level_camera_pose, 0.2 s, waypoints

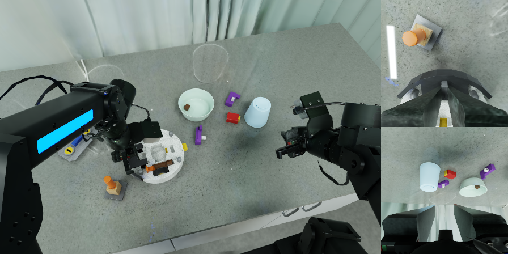R 243 502 292, -25 70 67, -94 0 -35, 28. L -164 600 275, 0 100 0, -34 0 94, 8. Camera 713, 1 85 52, 100 -1 0
R561626323475570567406500465028 L459650319500600500466500594008

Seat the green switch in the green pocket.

R561626323475570567406500465029 L459649319485599495468500595000
